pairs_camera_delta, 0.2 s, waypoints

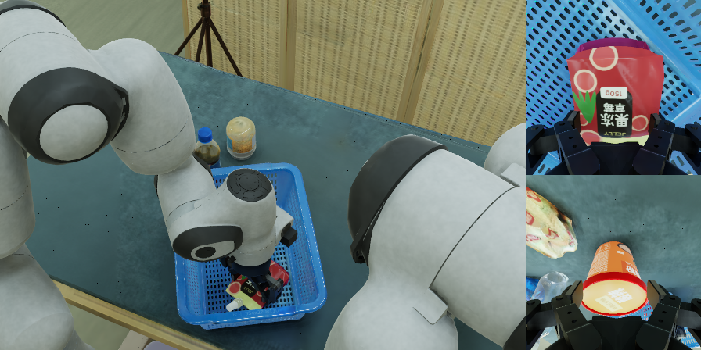R 358 157 1050, -43 36 83, -52 66 -55, 70. L -22 224 1170, 0 64 77, 77 49 -41, 67. Camera 1062, 0 -64 -77

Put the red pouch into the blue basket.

R: position x=+0 y=+0 z=+0 grip=-1 | L: position x=+1 y=+0 z=+0 rotation rx=+0.0 ry=-0.3 rz=-0.4 grip=+18
